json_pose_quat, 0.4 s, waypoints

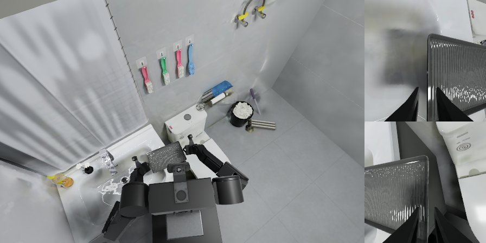R 386 -54 46, 34 52 -78, 27 -85 -45, 22. L 298 232 44, 58 -24 -78, 26 -85 45, 23. Camera -119 -8 1383, 49 -3 -87, -10 -100 -2
{"right": {"position": [0.386, -0.054, 0.046], "rotation": [0.257, -0.940, -0.088, -0.206], "gripper": 0.022}, "left": {"position": [0.298, 0.232, 0.044], "rotation": [0.187, 0.922, 0.199, 0.273], "gripper": 0.023}}

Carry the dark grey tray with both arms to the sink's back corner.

{"right": {"position": [0.382, -0.042, 0.018]}, "left": {"position": [0.303, 0.218, 0.018], "rotation": [0.188, 0.922, 0.198, 0.273]}}
